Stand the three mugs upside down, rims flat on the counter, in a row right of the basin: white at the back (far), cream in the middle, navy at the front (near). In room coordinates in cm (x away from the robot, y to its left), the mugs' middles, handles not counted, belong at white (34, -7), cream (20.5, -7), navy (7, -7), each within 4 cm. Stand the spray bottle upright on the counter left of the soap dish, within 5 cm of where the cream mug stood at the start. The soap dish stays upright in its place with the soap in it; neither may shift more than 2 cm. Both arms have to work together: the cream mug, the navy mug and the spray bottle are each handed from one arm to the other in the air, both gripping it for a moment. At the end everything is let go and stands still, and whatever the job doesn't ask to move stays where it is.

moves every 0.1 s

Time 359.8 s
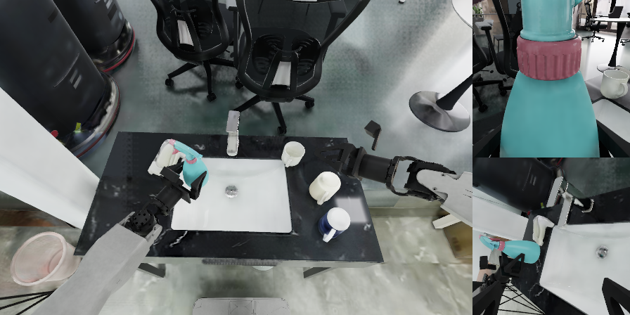C558 R560628335425540553558578523089e671573230 L471659342553504585585500447072e402632198 E500558

R533513497490507513500 L463504493499490500490
R532513496490507513500 L465504493499491500490
R532513497490508513500 L467505492500491500490
R531513496490507513500 L465505492500490500490
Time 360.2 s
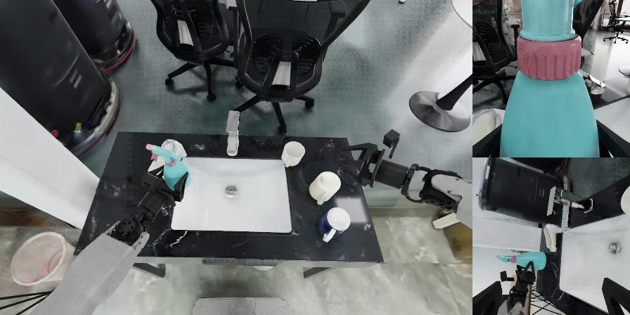C558 R571630335423531557541591507089e672569225 L456660341540504592592500460072e400629192 E500558

R531514495490507513500 L465505492499490500490
R530513496490507512500 L466506492499491500490
R529512496490507512500e499510479 L466504493499491500490e503496483
R525513494491506511500 L464504494499491500490e505498484
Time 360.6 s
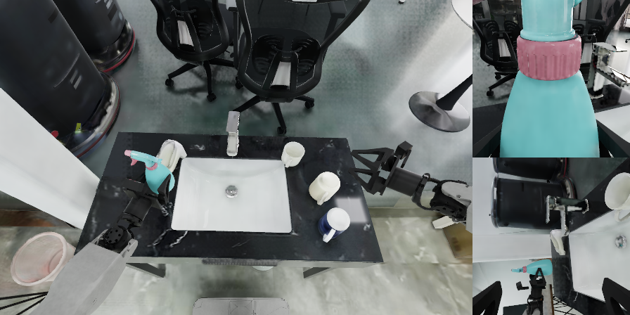C558 R581635332425527561529595494089e671568218 L441663337529504596596500471072e398628185 E500558

R524513493491506513500e479571440 L465503493499490500490e504499484
R523520492491506513500e477582438 L468502492499490500490e498502485
R524528490491506512500e475588435 L467505492500490500490e497506486
R527530486490506510500e474585432 L466510493500491500490
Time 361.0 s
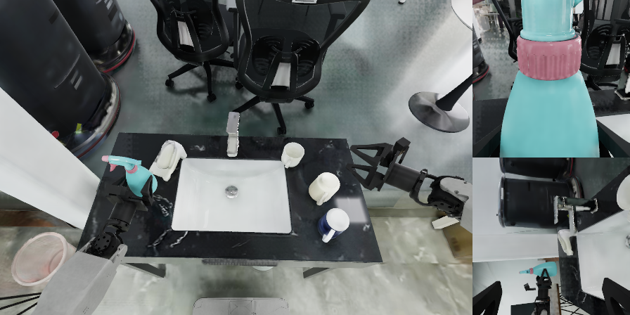C558 R578634333423523559525597494089e670574216 L427664335514504599599500486072e400628180 E500558

R531521487491507509500e472578431 L467510493499491500490
R535514490493507507500e471573431 L465509494499490500490
R537514489494508506500e470570431 L466509494499490500490
R538516487494507505500e469568432 L468510498500490499490
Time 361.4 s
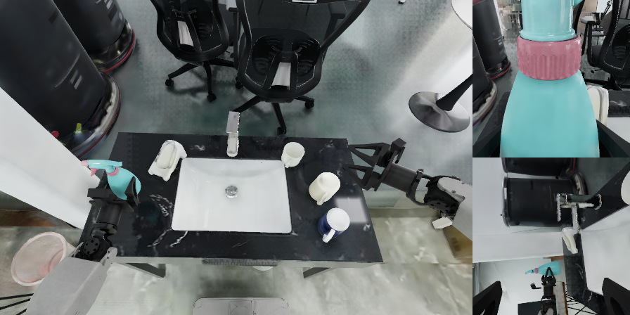C558 R577633334422521559520598493089e667583212 L413666334501504600600501499072e400627178 E500558

R537519485494507504500e468565434 L468511501500490499490
R536519485494507503500e468561437 L470514506500491500490
R534518486495507502500e468556442 L471513511500492500490e512515510
R530516487496506501500e470550449 L472511516501493500490e510516516
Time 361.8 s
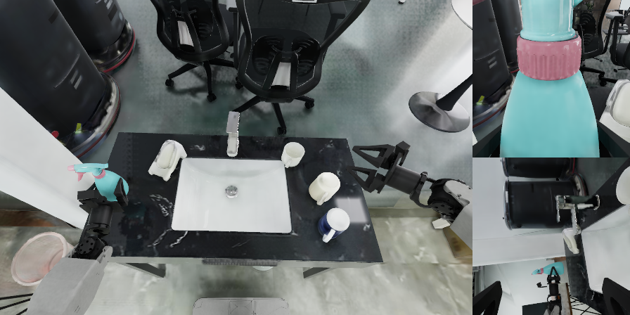C558 R581634333423520561518598490089e662594203 L400672335488505599599500512072e403630180 E500558

R524517487496505501500e472543458 L472513518501495499490
R515517488496503501500e477535469 L477516518
R505514491497502501500e483525481 L477516518500499500490
R499510494 L486509512
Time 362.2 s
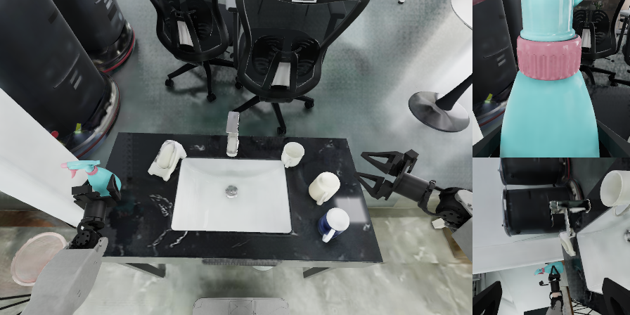C558 R586638330425522563516598485089e654605193 L390678341484505599599500516072e405633187 E500558

R499505498 L492510511
R500502499 L495512511
Re491514496 L493514511
R500502499e489516495 L495510509
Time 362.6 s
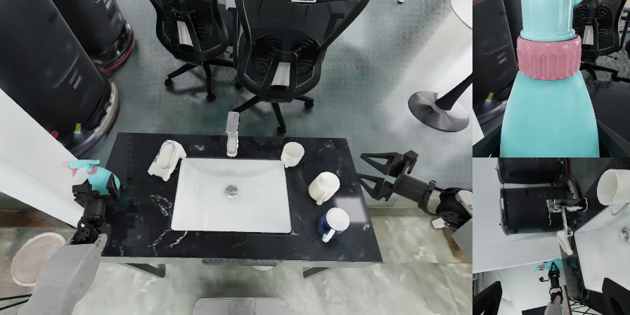C558 R587638330425523562518597485089e653606193 L387682344485506599599501515072e405635191 E500558

R498502500 L499510507
R497505498 L502511506
L502510505
L500505503
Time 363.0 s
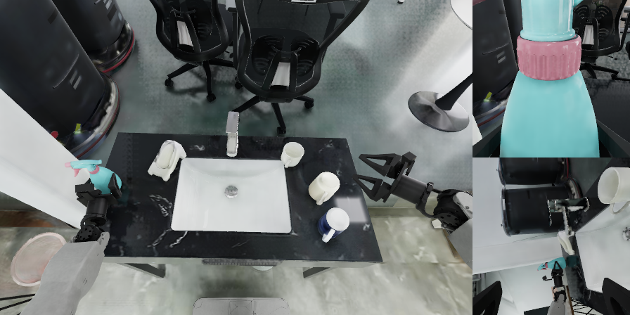C558 R586639330425522563516597485089e651609192 L387685346485505599599500515072e407636194 E500558

Re493511497 L501504503
Re492512497 L501507502e505507503
R499502500 L502508503
L503507502
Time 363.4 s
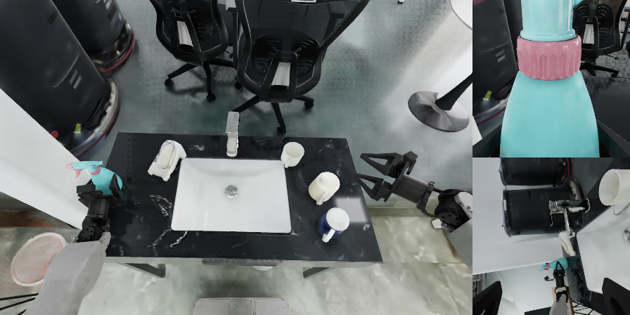C558 R586638330426522563516598485089e649611191 L387688346484505599599500516072e409637195 E500558

L502504501
L501502501
L501501502
L501501502
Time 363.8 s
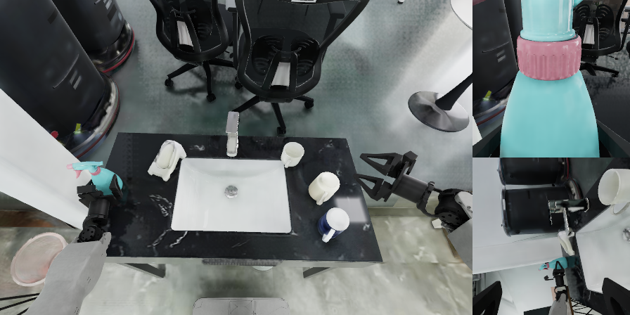C558 R586639330425522563517597485089e649611191 L387688346484505599599499516072e409638196 E500558

L501501502
L502501501
L501501501
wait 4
L501501500500500500519
L500501500500500500519
L500502500500500500517
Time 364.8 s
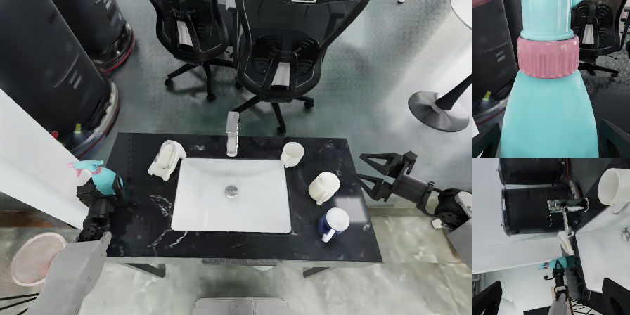C558 R586639330425522563517597485089e649611191 L387688346485505599599500515087e409638196 E500558

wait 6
L500501498
L500501498
L501501492
L501501487
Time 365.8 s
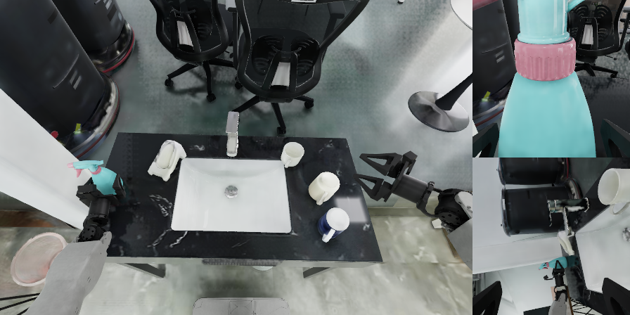C558 R586639330425522563517597485089e649611191 L388688346485504599599499515089e409637195 E500558

L503502478
L502503471
L505500467
L508497466498501501500
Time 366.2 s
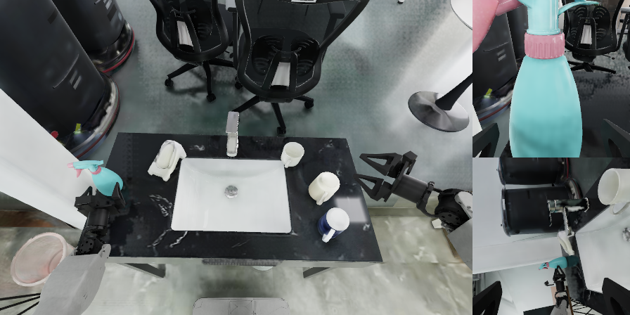C558 R586639330425522563517597485089e649611191 L390687336485505599599499515089e408635186 E500558

L515488472497503502460
L519481478495505503460
L527470487494508503463
L532463492493510504483
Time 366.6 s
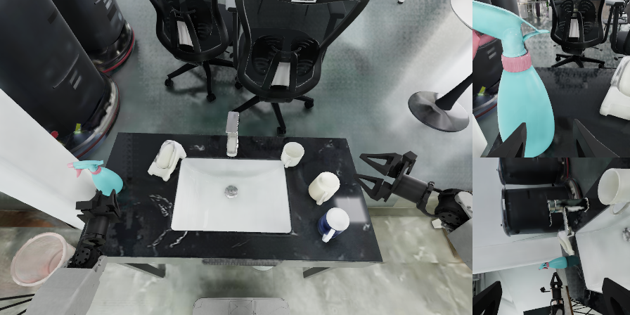C558 R586639330425522563517597485089e649611191 L400678329493511599600503507039e403628175 E500558

L535457496493511505500e479479484
L536456497493511505500e479479488
L538458498493511504500
L540461498492512504500
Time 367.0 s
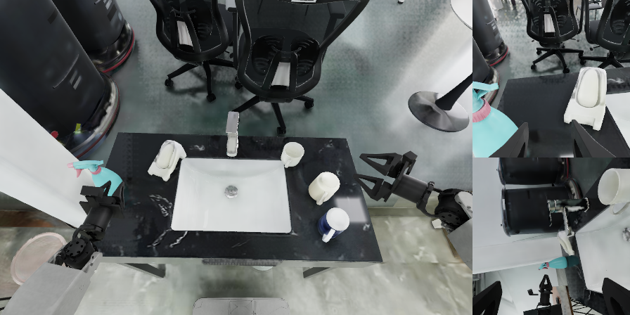C558 R586639330425522563517597485089e649611191 L415661328507522597599509491037e395620172 E500558

L536466501493511505500
L534470504494510504500
L534480507494509503500
L535487510495508503500
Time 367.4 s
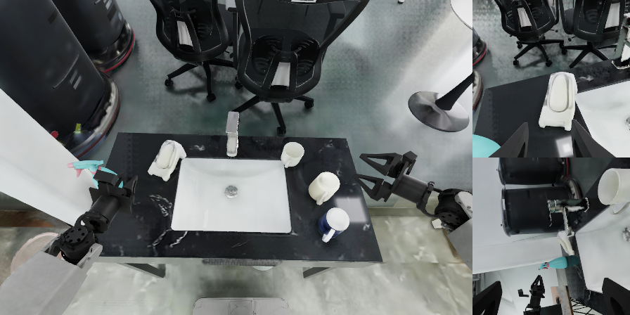C558 R586639330425522563517597485089e649611191 L428652329518532593596513477037e387615176 E500558

L534490514496508503500e498509523
L532492517496507503500e500512526
L532492518496506503500
L532493517497507502500
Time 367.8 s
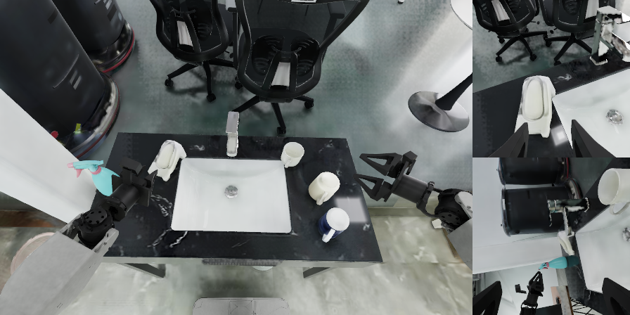C558 R586639330425522563517597485089e649611191 L443651334527540588593513466037e387619186 E500558

L531491518497507503500
L530492518497507503500
L531492519497507503500
L531492519497506503500
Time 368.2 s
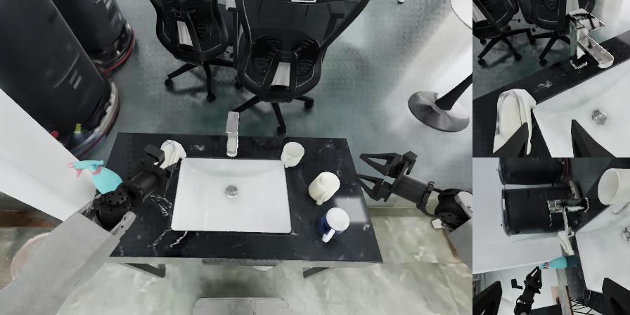C558 R586639330425522563517597485089e649611191 L456649339534546582588514455037e388622198 E500558

L531492519496506503500
L531492519496507502500
L532492519497507502500
L531492519497506503500
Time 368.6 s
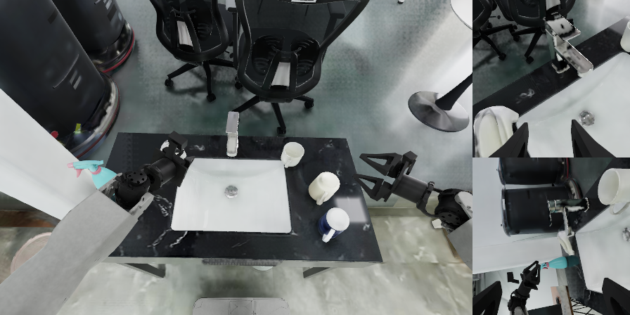C558 R586639330425522563517597485089e649611191 L469648345540553575582514445037e391626212 E500558

L532493518497506503500
L533492518497506502500
L531492519496506502500
L532493519496506502500
